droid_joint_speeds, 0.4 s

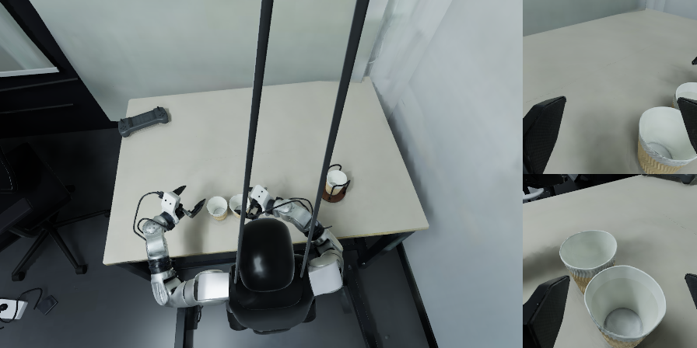R joints -39 -22 25 -21 35 51 14, 298 62 118, 45 83 -32, 88 -48 -2, 82. L joints -10 49 26 -5 -36 30 -54, 317 221 160, 76 -62 -20, -63 -77 1, 82. Camera -131 16 1049, 49 -2 -87, -8 -100 -2

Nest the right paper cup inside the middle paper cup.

[0.05, 0.10, 0.20, 0.37, -0.23, -0.40, 0.09, 0.00, 0.00, 0.00, 0.00, 0.00, 0.00, 0.00, 0.00, 0.00]
